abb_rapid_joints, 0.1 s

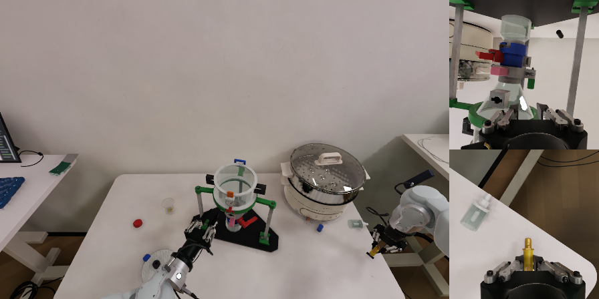R joints -23 25 -21 69 151 -33 68, 457 -542 57, 4 -2 -100, -83 -56 -2, 16. L joints 44 -46 38 -104 138 21 30, 510 40 203, 89 -45 -2, 44 89 -13, 30. Camera 100 -9 833, 76 2 -65, 2 -100 -1
T_ROB_R: MoveAbsJ [-22.7,25.1,-20.9,69.1,151.0,-32.8,68.0], vmax, fine, tool0;
T_ROB_R: g_MoveTo 15.7;
T_ROB_L: MoveAbsJ [44.2,-46.0,37.8,-104.4,138.4,20.9,30.2], vmax, fine, tool0;
T_ROB_L: g_MoveTo 29.8;

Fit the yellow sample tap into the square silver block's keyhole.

T_ROB_R: MoveAbsJ [-25.9,20.2,-19.6,77.6,153.4,-29.9,63.8], vmax, fine, tool0;
T_ROB_R: g_MoveTo 0.0;
T_ROB_L: MoveAbsJ [44.4,-43.5,37.0,-107.7,132.8,21.6,26.7], vmax, fine, tool0;
T_ROB_L: g_MoveTo 30.6;
